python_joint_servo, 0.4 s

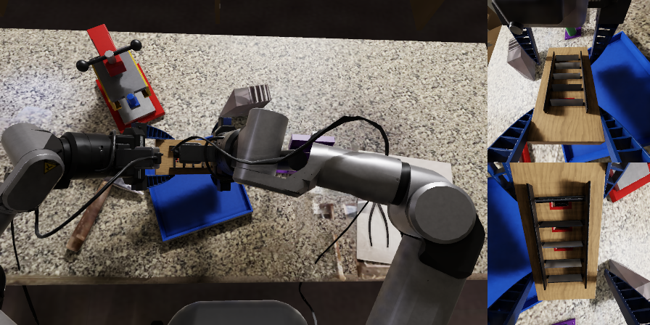R joints -109 -52 84 -100 89 -60 74, 451 9 95, 33 30 -89, 94 0 34, 97. L joints -45 66 -20 -104 -79 -68 -29, 436 118 115, 25 -70 -67, -94 -2 -33, 80. Camera 156 -12 848, 34 -6 -94, -1 -100 6
right.servo_j([-1.897, -0.904, 1.465, -1.745, 1.560, -1.041, 1.300])
right.gripper.move(0.097)
left.servo_j([-0.791, 1.150, -0.342, -1.818, -1.383, -1.182, -0.511])
left.gripper.move(0.080)

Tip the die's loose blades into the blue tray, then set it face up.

right.servo_j([-1.921, -0.937, 1.449, -1.771, 1.522, -1.077, 1.287])
right.gripper.move(0.098)
left.servo_j([-0.727, 1.171, -0.313, -1.887, -1.413, -1.108, -0.514])
left.gripper.move(0.039)
